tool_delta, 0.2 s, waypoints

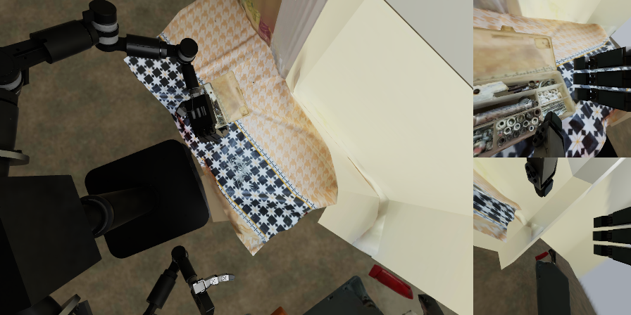R -2 1005 -467, 86 39 34, -38 3 93, 114, tips -112 -40 144, -161 -174 131, -136 -196 131, -109 -214 123. L -123 1142 201, 30 93 20, 77 -11 -62, 55, tips -111 61 134, -118 124 134, -93 143 134, -68 160 127. Camera 1200, 0 100 4, 100 0 0

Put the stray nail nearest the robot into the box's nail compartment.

R500500500500500500500t500500500i501501500m501501500r500500500 L504500492501500500499
